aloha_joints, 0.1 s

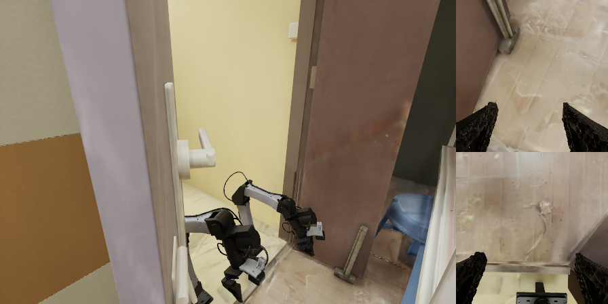R joints 15 77 99 -85 7 12, 268 -156 424, 45 1 -89, 1 -100 0, 94. L joints 8 74 67 -51 -11 -13, 318 287 315, 48 26 -84, 41 -91 -4, 70. Camera 581 -607 1107, -63 70 -34, 74 67 0
[0.132, 1.294, 1.173, -0.894, -0.195, -0.230, 0.74, 0.255, 1.343, 1.725, -1.489, 0.117, 0.216, 1.00]

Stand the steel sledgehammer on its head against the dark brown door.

done
